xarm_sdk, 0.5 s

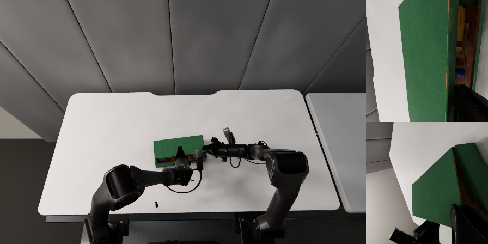R 335 -107 91, 29 79 -54, -35 -44 -83, 8. L 297 3 69, 59 1 -81, -80 -11 -58, 0. Camera -46 5 1025, 49 -1 -87, 0 -100 1
right.set_servo_cartesian([335.4, -106.8, 91.2, -123.4, 8.5, -26.0])
right.set_gripper_position(64)
left.set_servo_cartesian([296.8, 2.5, 68.8, -144.1, -3.6, -84.5])
left.set_gripper_position(0)

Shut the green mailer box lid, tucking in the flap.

right.set_servo_cartesian([329.0, -110.7, 62.3, -126.1, 9.6, -26.7])
right.set_gripper_position(0)
left.set_servo_cartesian([295.7, -1.9, 68.3, -144.0, -4.0, -84.6])
